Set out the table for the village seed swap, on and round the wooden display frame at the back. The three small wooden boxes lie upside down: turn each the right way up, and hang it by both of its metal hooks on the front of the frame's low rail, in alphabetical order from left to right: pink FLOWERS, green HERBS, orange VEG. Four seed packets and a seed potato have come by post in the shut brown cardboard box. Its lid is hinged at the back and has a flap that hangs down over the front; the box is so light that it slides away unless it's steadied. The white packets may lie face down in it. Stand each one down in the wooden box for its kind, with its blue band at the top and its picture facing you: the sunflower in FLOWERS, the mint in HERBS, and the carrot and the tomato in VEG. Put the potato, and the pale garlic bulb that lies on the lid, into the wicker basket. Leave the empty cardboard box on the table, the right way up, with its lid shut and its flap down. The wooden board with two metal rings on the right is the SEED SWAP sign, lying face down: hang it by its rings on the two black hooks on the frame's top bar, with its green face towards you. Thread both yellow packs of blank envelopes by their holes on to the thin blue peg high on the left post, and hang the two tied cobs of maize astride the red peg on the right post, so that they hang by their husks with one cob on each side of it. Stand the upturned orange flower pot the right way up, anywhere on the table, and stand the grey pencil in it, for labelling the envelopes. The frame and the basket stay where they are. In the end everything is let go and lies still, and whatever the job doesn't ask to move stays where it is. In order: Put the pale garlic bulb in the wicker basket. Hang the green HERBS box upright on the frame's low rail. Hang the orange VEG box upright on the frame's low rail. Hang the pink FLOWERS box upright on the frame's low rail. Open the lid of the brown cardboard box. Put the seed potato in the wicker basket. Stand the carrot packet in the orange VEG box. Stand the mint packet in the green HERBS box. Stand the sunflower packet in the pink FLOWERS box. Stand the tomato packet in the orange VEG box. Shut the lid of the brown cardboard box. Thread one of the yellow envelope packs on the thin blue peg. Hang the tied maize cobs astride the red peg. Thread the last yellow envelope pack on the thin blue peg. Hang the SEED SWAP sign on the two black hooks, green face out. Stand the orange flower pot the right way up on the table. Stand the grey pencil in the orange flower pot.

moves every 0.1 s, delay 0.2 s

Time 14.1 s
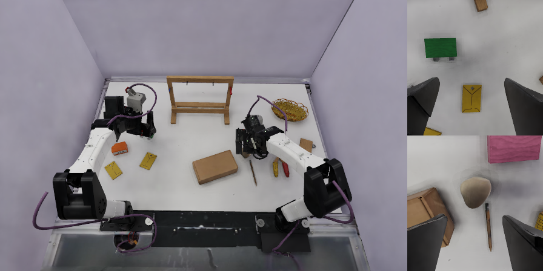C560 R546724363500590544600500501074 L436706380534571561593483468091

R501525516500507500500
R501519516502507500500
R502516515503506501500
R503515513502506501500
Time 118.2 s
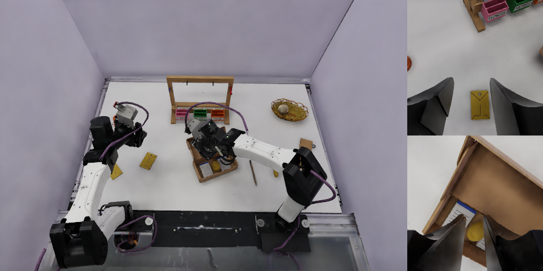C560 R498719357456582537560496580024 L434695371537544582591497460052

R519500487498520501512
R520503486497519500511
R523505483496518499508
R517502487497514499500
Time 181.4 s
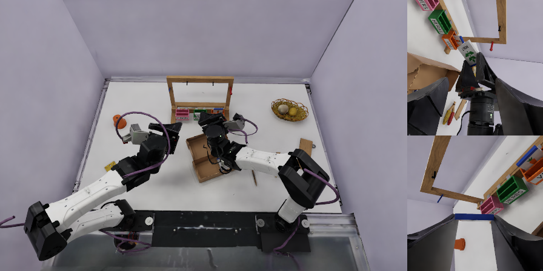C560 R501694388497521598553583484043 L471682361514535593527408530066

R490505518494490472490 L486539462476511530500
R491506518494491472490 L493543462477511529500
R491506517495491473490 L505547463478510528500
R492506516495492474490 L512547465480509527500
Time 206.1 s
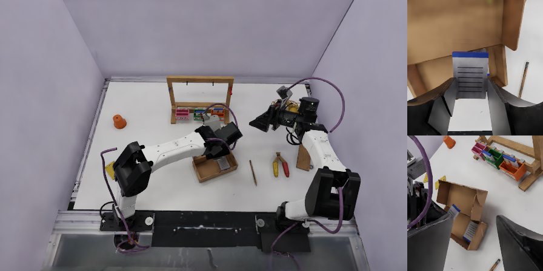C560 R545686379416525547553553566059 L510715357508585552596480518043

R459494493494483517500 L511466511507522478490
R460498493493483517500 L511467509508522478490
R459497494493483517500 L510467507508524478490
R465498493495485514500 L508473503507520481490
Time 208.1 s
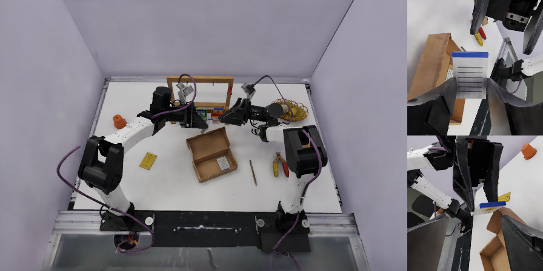C560 R513684379401488510497575566070 L499693376594530516534421449043

L497475495510516487490
L496476497510516486490
L494478498509515487490
L495481496508514488490
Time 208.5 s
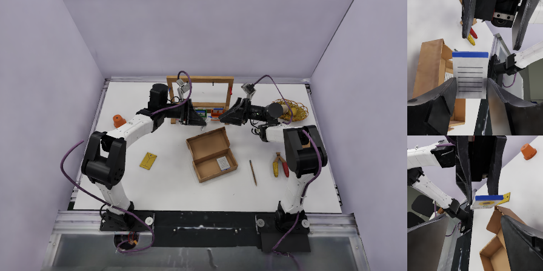C560 R513684379401488510497575566070 L499691378598520509522421443043

L495481494508513490490
L497482493508511492490
L497484493507510494490
L497486494506508495490
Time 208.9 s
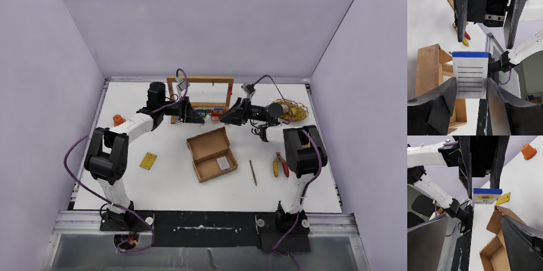C560 R513684379401488510497575566070 L498689379599513503512420441043

L497489494505507496490
L497491494505506496490
L497492494505506497490
L498494495503504498490
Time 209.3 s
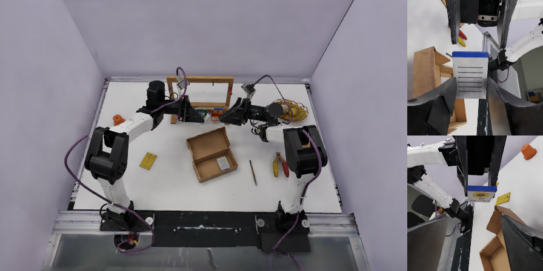C560 R513684379401488510497575566070 L498687379599510500508422438043

L499497496502503499490
L500499498
L500500500
hold
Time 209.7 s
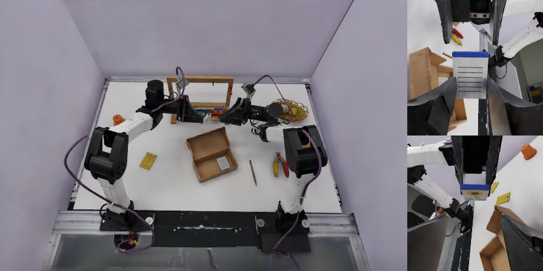C560 R513684379401488510497575566070 L497685378600508496503423436043

hold
hold
R495500500
R490499500
R484498500500501499500
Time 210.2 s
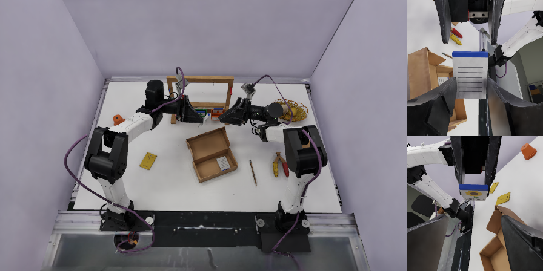C560 R513684380401488510497575566070 L497685377600508495502424435043

R479496501
R478494503
R480490504502504501500
R485489505502504501500
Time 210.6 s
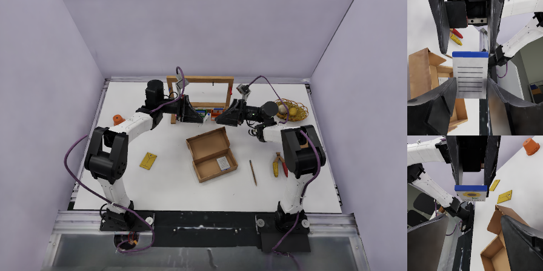C560 R509686379401490508497577564070 L497685377600507495502424435043

R488488505502504501500
R490488504503504501500
R490487503503504501500
R490487502503504501500
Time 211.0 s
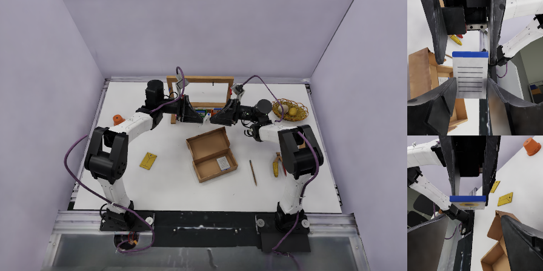C560 R504686379401491508498578563070 L497685377600508495503424435043

R492486502503503502500
R493485502504503502500
R494485501504503502500
R495486501504503502500
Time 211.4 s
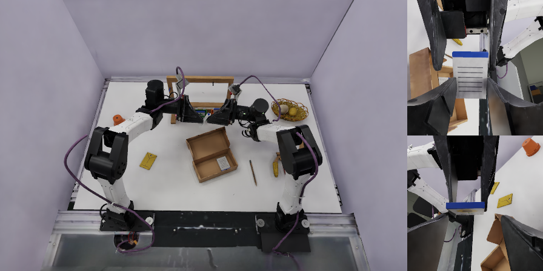C560 R501686380401491509499578562070 L497685378600508496503424435043

R496487501504503502500
R498487501504503502500
R499487501504502502500
R499487500504502501500
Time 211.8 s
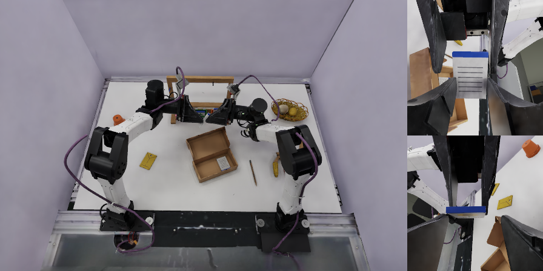C560 R500686380401491510499578562070 L497685378600508496503424435043

R499487500504502501500
R499487500504502501500
R500488499504501502500
R500492499
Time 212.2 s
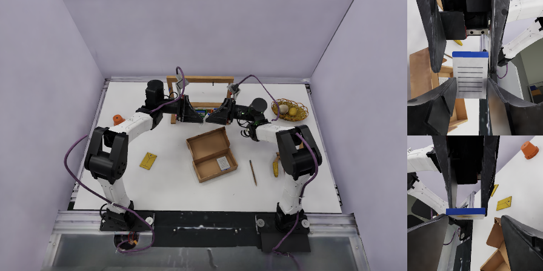C560 R500685380401491511500578563070 L497685378600508496503424435043

R500497500
hold
hold
hold
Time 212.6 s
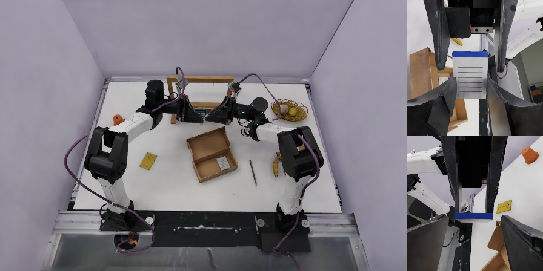C560 R499683380401490512500576565070 L497685378600508496503424435043

hold
hold
hold
R500502500
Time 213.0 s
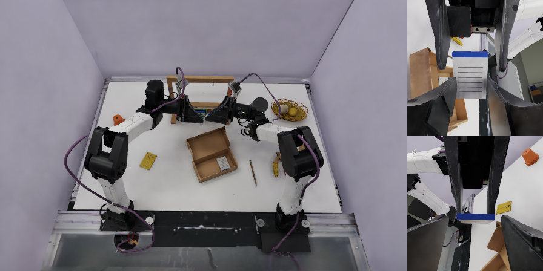C560 R499682380401489511499575566070 L497685378600508496503424435043

R500502500
R500502500499500499460
R500502500499500499460
R500502500499500499471
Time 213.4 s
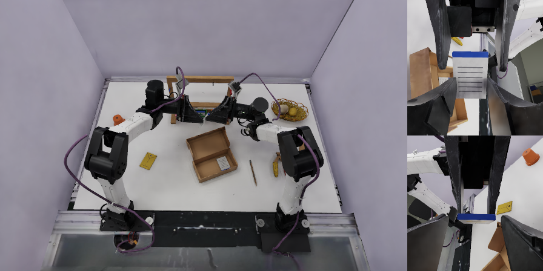C560 R499682380401489511499575566065 L497685378600508496503424435043

R500502500499500499488
R500502500499500499488
R500502500499500499488
L500500500500499500524
L500500500499500500524
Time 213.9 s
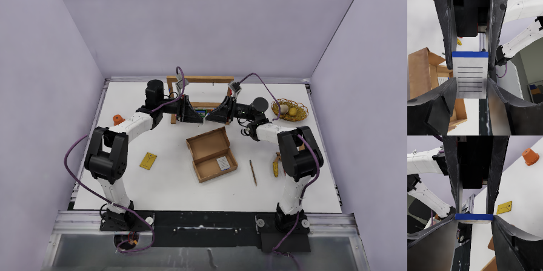C560 R499682380401489511499575566044 L497685377600508495502424435043

L499500500500500500521
hold
R507499499 L491499500
R514499498 L483499500
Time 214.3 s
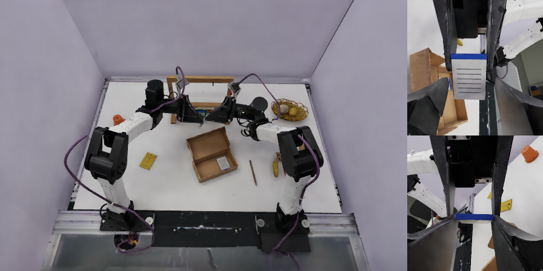C560 R499683380401491512500577564044 L497685378600508496503424435066

R510503502503505496490 L472499492499498502500
R505506505504510492490 L466498481498497504500
R499510509504514488490 L474497462498494508500
R494515512502518486490 L485496448498492510500
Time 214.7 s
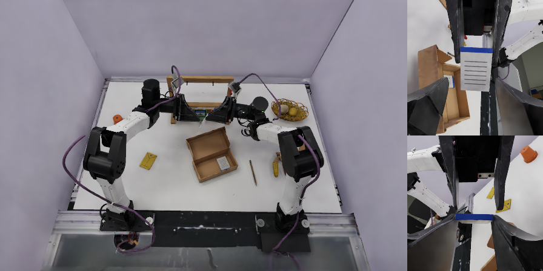C560 R500683380401492512502576565043 L492686380600509500507423437066

R492523513500517486490 L495499448498491511500
R488526514499517485490 L498504451496489513500
R489525517500518485490 L501510453494487514500
R491518517501517486490 L500514456493487514500
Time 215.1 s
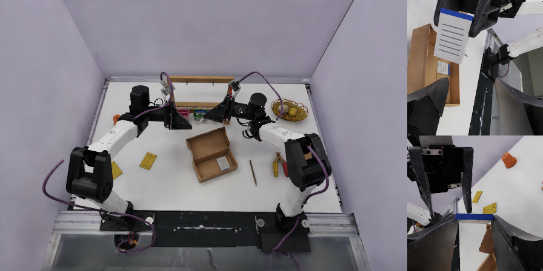C560 R498683383403501526519571568043 L486683368598517509519424438066

R491511518504517487490 L499513454493486515500
R491506519505518487490 L498512455493485515500
R492504518506517488490 L498513458492485514500
R491504518505517488490 L496515456491484515500
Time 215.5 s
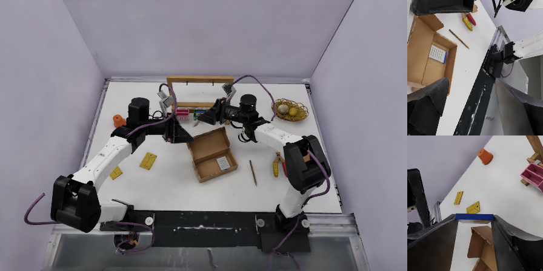C560 R494690386409515539538568562043 L486683354594529520535426443066

R491504519506518488490 L495516458491483515500
R492502520506517489490 L495518460490483515500
R491504521506518488490 L493520459490481516500
R490507522505520486490 L492522461490478518500
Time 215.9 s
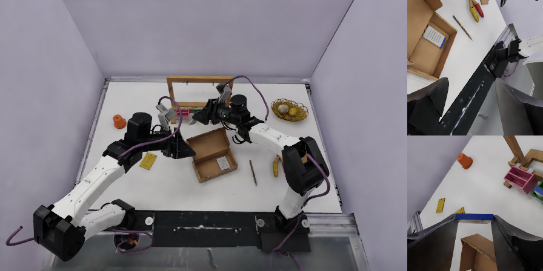C560 R490693389418525552555560558043 L486683340586541530550430450066

R493509521504517488490 L491522470491480516500
R491516522503519486490 L488525476492477517500
R492523524502521484490 L486525482493474518500
R489525526503524482490 L487528486494472520500
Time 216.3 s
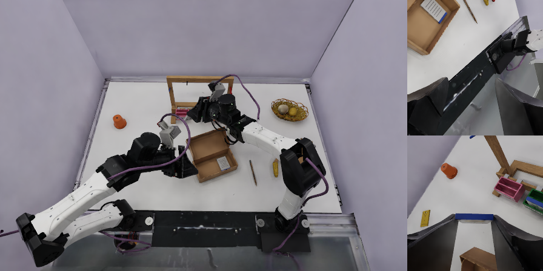C560 R486691392430530565570549553043 L487686325576554535565435460066

R487524525503525482490 L488526490495472520500
R490523526504526481490 L486531506496469520500
R493523527504527481490 L485536513496469521500
R495524527504528480490 L485540515497471521500
